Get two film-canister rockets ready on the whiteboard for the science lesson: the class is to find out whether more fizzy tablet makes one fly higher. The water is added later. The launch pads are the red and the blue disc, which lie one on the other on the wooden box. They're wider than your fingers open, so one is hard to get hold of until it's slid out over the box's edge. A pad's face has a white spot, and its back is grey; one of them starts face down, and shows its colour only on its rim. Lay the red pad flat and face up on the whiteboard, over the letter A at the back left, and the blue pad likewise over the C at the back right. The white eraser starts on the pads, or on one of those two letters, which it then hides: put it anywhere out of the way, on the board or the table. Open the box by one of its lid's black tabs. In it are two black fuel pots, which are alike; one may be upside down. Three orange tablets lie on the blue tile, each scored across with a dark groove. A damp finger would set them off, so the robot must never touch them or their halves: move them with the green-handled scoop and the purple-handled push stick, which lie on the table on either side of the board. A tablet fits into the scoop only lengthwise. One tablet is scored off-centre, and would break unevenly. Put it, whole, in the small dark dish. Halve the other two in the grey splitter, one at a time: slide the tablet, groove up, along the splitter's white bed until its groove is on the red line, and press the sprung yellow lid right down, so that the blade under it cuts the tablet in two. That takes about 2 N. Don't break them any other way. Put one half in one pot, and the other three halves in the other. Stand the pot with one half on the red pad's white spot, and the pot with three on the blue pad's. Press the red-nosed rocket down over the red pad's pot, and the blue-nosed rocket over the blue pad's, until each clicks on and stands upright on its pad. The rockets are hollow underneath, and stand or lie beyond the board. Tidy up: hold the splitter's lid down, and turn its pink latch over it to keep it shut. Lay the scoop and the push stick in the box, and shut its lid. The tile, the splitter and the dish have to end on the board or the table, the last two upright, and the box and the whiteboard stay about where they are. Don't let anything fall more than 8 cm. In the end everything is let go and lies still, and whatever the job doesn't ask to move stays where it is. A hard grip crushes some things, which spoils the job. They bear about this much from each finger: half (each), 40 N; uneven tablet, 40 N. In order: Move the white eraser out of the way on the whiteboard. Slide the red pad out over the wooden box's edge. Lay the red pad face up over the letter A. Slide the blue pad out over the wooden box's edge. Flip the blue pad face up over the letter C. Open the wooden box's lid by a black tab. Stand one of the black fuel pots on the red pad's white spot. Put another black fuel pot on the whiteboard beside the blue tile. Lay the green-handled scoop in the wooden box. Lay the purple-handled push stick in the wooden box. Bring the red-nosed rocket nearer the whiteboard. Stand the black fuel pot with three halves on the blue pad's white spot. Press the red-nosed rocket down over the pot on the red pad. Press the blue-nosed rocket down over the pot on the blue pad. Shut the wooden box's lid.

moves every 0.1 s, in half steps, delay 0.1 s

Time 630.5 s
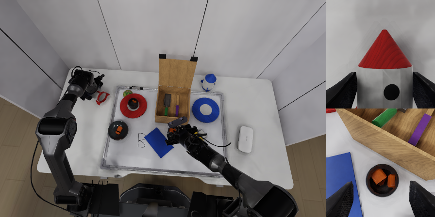C566 R516697312475582552590500544062 L410708365481595523549489586061

L483486401512448505490
L487488427512464505490
L489496445512474503490
L489504449510478503490
L490520461508484503490
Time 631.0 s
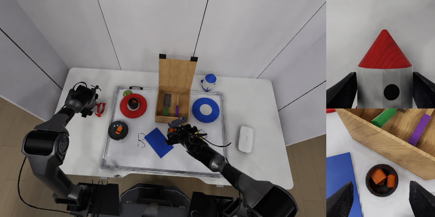C566 R516697312475582552590500544062 L408708346471593521520484597061

L494532472504490504490
L495522486
L496508496
L494502499
L496502496
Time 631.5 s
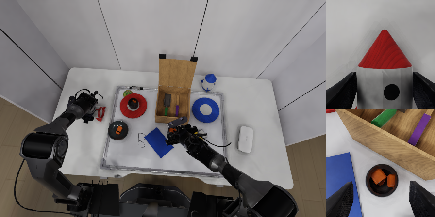C566 R516697312475582552590500544063 L407711342469593522514481597061

L495502494
L495502494
L496502496
L496502496
L496502496
L496502496
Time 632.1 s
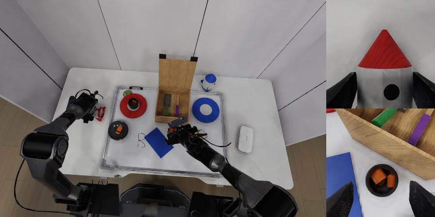C566 R516697312475582552590500544063 L407711342469592523515481597061

L498502496
L498502496
L498502496
L498502496
hold
R497518508 L500502498498500500525
R491534515502500502500 L500500498498500500525
R488552519 L500500500500500500517
R488562519
R491552515 L507480493498500498500
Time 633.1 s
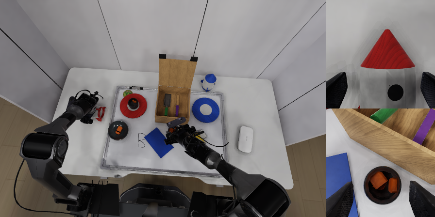C566 R515703314474581552590500544063 L407712341469592522515482597085

R495540510500500500500 L515460485
R499524508 L520434480495502492500
R501518506498500498500 L525412484495504486500
R500510504 L517398492495510470500
R500504502 L508394497496514456500
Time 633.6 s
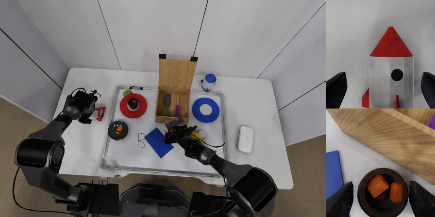C566 R514711316475582551590500544063 L410703338473594519515485598086

L492410505497514444500
R498496504 L487428507497516438500
R498496504502500500481 L481476510498516434500
R498496504502500500481 L477516512496516434500
R498496504502500500491 L477544510495510446500
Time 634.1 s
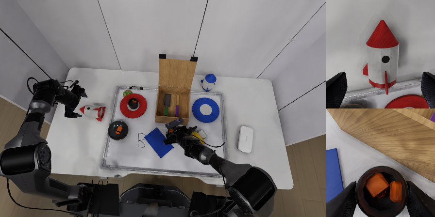C566 R514712316475582551590500544053 L406690339514598516515482597086

R498496504502502500492 L478550506494506458500
R508478501502504498491 L488526505496504476500
R518458498502504496490 L497506506501504488500
R525434488501502494490 L501492508504502496500
R526418480500500496490 L501490508
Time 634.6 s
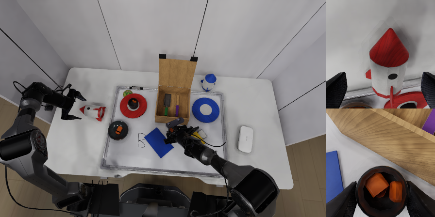C566 R515708316476582552590499543053 L402699339535593511514483598086

R534410475498496498490 L501490506
R540406474496492500490 L501490506
R553412481496490502490 L501492506
R561418487496488502490 L500494504
R574420499500486502490 L500496502
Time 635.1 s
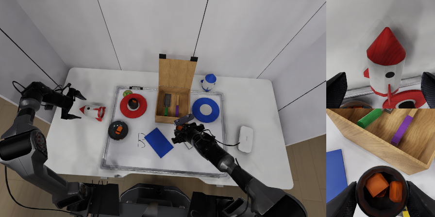C566 R524690313475583550589499545053 L403698340536593512514482597086

R585422511502486502490
R590444538506486501490
R591468558508488501490
R579510579508490501490
R566548592504490500490
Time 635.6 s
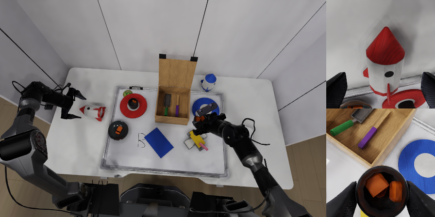C566 R543679320471581550586499551053 L403698340536593512514482597086

R555572596502492500490
R551580600502494500490
R544570590
R539560579504496500490
R532556563
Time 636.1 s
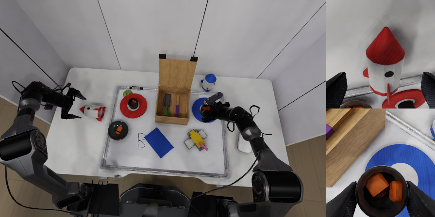C566 R554695339469582547583500555053 L403698340536593512514482597086

R525558552
R515556533502498500490
R508552517500500500490
R503530510
R503510506
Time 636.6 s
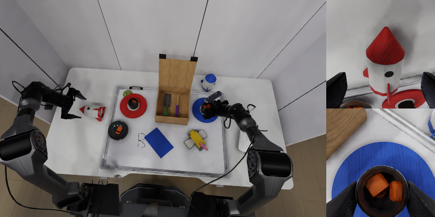C566 R558708346468582547582500557053 L403698340536593512514482597086

hold
hold
hold
R504504500 L508520505
R506512497 L515540513502500502500
R504512496 L524562516
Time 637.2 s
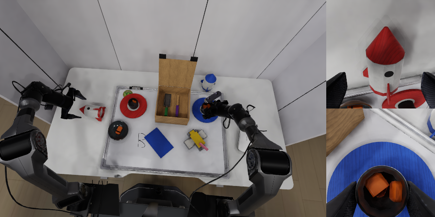C566 R558709347468582548583499556053 L403698340536592512514482597086

R501510494 L531582515
R499508494498500502519 L531574509498502500500
R500506496498500502519 L527560506
R503484492496500502512 L518542504
R505462486 L514534501498500500500
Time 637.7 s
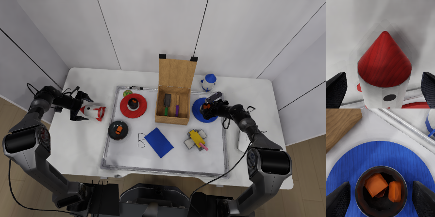C566 R559709347468581548583499556070 L407709342536592512515482597086

R513436511498510502516 L510524499
R521416536502516500516 L508520499
R527422576504526502508 L506516499498502500480
R531438600506530503500 L506516497498502500480
R530456610507534505500 L506514499498500500474
